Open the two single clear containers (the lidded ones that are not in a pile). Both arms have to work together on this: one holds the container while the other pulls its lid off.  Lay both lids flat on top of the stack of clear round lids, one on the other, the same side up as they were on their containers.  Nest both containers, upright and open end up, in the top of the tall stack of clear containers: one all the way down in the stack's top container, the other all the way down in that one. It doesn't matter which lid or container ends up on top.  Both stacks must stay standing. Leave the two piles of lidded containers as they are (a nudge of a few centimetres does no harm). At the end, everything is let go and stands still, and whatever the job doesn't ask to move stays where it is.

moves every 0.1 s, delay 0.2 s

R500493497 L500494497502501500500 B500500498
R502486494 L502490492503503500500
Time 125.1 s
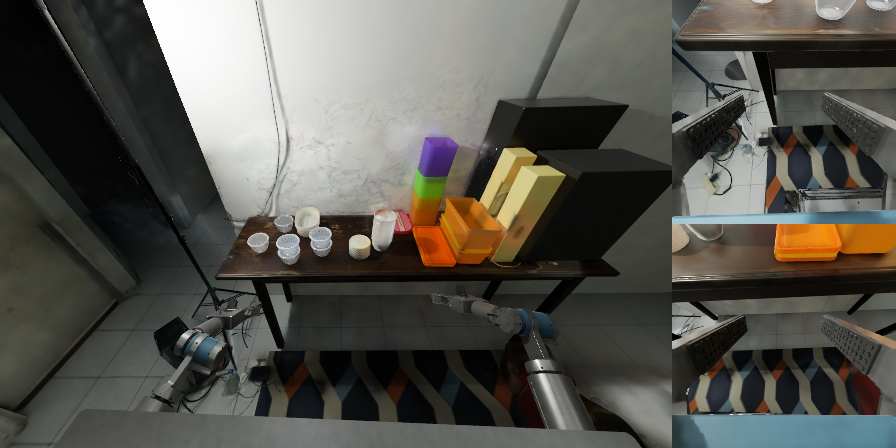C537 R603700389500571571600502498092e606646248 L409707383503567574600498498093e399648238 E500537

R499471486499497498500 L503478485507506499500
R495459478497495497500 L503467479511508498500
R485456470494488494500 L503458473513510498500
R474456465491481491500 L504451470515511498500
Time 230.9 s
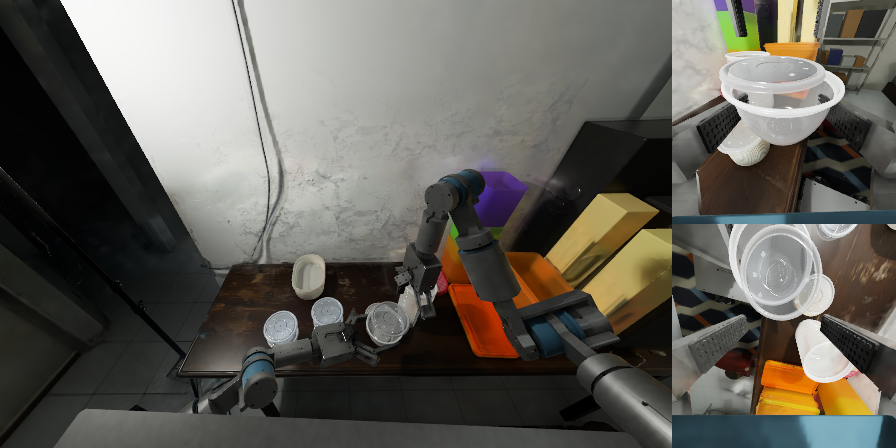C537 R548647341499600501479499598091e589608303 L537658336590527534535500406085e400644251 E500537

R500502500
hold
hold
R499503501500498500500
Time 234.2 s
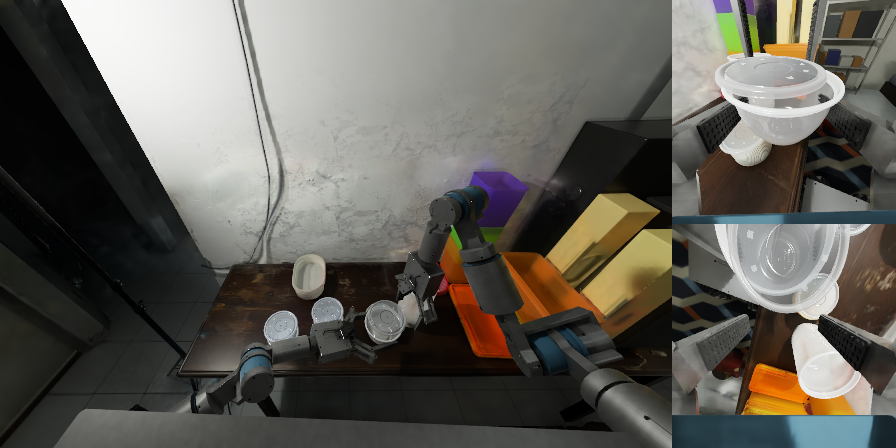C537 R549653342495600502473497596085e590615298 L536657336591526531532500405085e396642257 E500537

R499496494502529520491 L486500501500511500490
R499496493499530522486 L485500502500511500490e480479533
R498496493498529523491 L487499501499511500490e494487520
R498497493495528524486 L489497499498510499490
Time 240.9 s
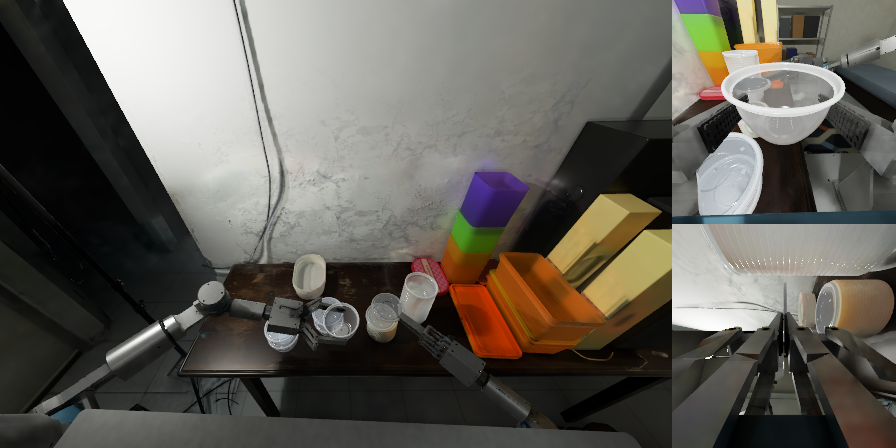C537 R547668349430498571498600501001e572639224 L508657337596526497497500400085e372627280 E500537

R501519501
R501515501e510502501
R500507501e507502498
hold
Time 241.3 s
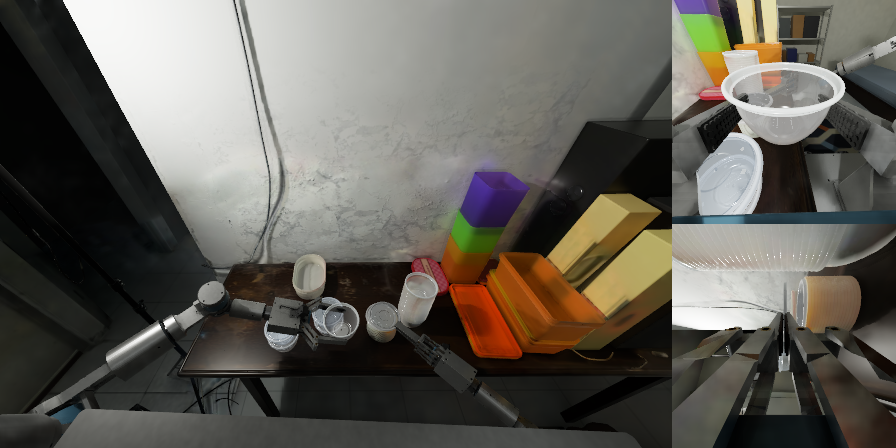C537 R547677349430498571498600501001e575640227 L508657337596526497497500400085e372627280 E500537

hold
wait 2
R500504500
R500508501
R500508501
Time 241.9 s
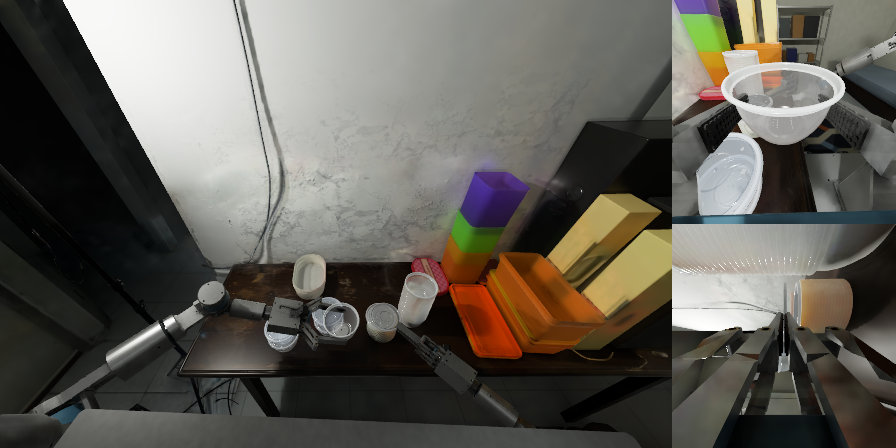C537 R547678349430497571498600501001e577641227 L508657337596526497497500400085e372627280 E500537

R500506501
R500505501
R501504501
R501502500500500500521
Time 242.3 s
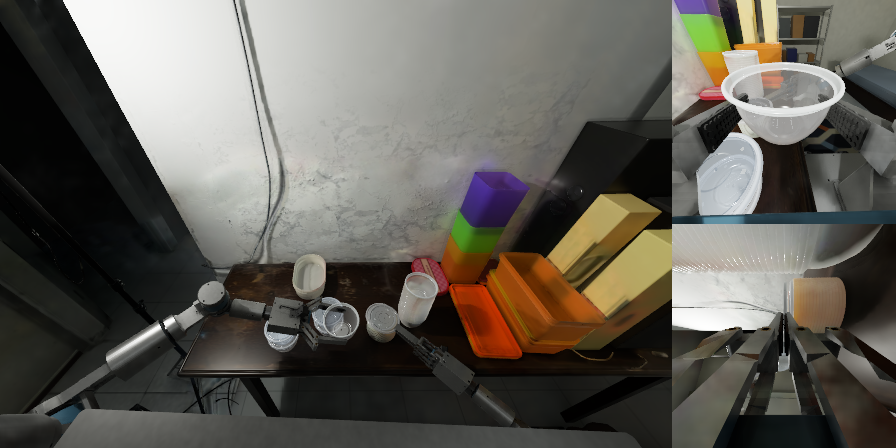C537 R546681349430498571498600501001e578641229 L508657337596526497497500400085e372627280 E500537

R500501500500500500521
R500500500500500500516
R500500500500500500505
hold
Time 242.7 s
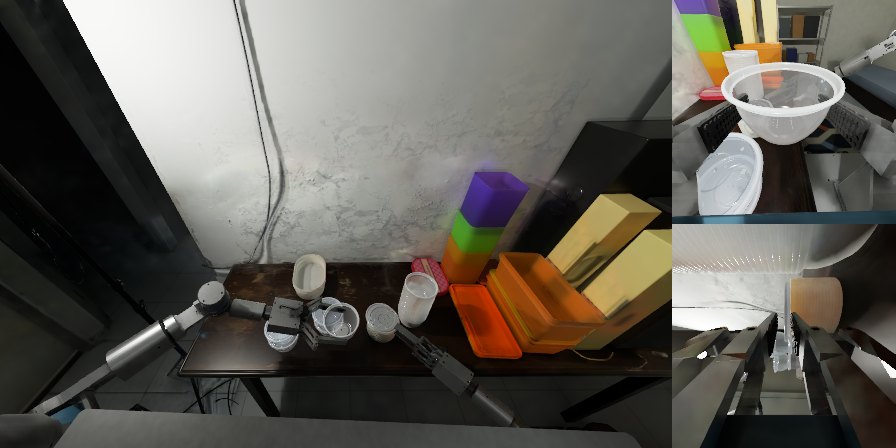C537 R546682349429498571498600501018e578641229 L508657337596526497497500400085e372627280 E500537

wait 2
R503500497
R506500495
R507498494
R506496494
